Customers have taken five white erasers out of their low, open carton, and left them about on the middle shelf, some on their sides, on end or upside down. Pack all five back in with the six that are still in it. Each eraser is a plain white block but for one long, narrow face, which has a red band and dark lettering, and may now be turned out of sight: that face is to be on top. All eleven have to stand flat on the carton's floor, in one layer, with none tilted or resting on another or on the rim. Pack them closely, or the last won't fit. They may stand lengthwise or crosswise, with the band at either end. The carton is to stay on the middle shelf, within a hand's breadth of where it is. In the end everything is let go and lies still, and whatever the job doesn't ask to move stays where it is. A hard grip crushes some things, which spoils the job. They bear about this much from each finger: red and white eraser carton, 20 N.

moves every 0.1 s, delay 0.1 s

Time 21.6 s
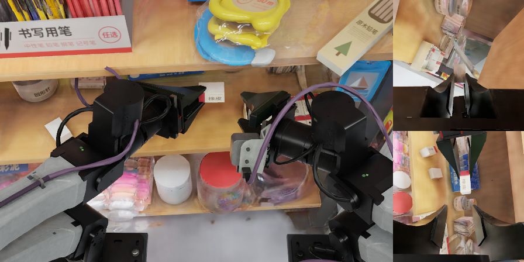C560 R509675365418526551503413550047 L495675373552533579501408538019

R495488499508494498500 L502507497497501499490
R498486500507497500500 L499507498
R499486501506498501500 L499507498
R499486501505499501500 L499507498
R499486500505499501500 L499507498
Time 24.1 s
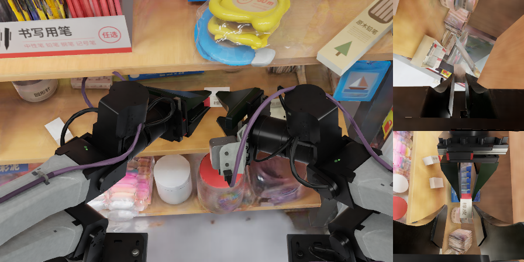C560 R500678367415527545496411546047 L496677372554535576500409542019

R500487504504501502500
R500487504504501502500
R500487504504502502500
R500487504504501502500
R501487504504501502500
R501487504504501502500
R500487504504501502500
R500487504504501502500
R500487504504501502500
R500487504504501502500
R503485507504503501500
R505484510505505500500 L500500500
R505481511505505500500
R504481510505504501500
R502491505503501500464
R500500500500499500464
R500501499500499500478
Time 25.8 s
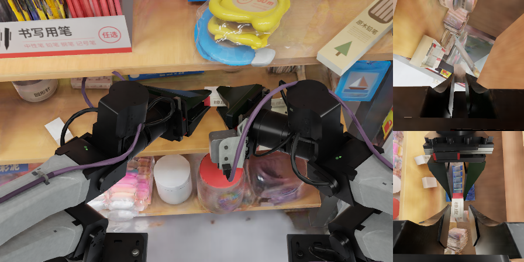C560 R500674369416524548498410543027 L496676372554534577499409541019

R500499500501500500492 L499503499
R500499500501500500492 L499503499499500501523
R500499500501500500492 L499503499499500501523
L500503499499500501517
L500503499
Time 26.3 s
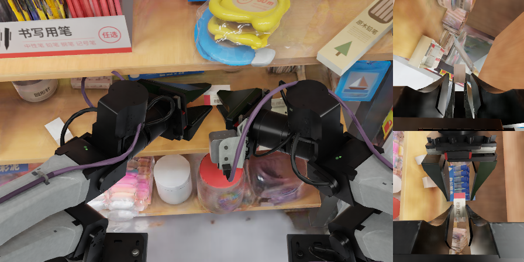C560 R500674369416525548498410543020 L496676373554534577499409541040

L499503499
L499503499
L491512488495501503500
L483522478491501506500
R509507496496501498490 L471515477495498512500
R518514491491503497490 L462512481498494518500
R529517501484519496490 L442527493502487539526
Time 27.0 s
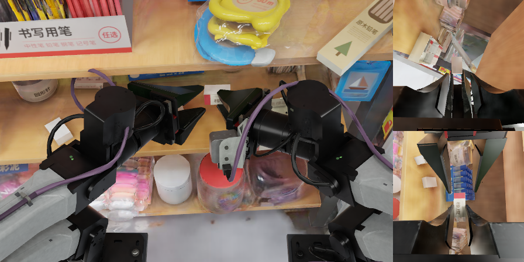C560 R500674369416524548498410543020 L493673369555531578498408538041

R535522511476534496490 L425540505506482557526
R541530521471549496490 L409562508500481571516
R545526526472559498490 L400577503493481578500
R548526526478565499490 L399568498488483578500
R549526523484568499490 L401558493484484575500
